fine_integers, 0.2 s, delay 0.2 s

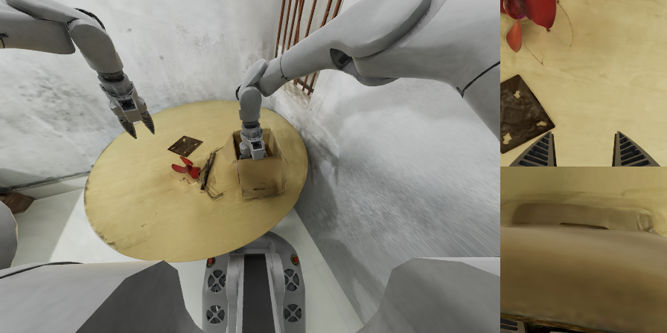R 465 -3 70, -9 -8 -99, -24 97 -6, 115. L 552 479 225, 17 26 -95, -61 79 11, 58. Base. Head 0 50. Camera 45 25 598, 64 -1 -77, -1 -100 1
46462,-316,7007,3560,-30184,1037,11528,55201,47904,22503,-9094,27400,2826,5795,0,0,0,0,8783

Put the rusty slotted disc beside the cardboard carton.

46365,-332,6693,3560,-30184,1037,11557,55192,47911,22525,-9094,27398,2828,5996,-17,-2,2,0,8762
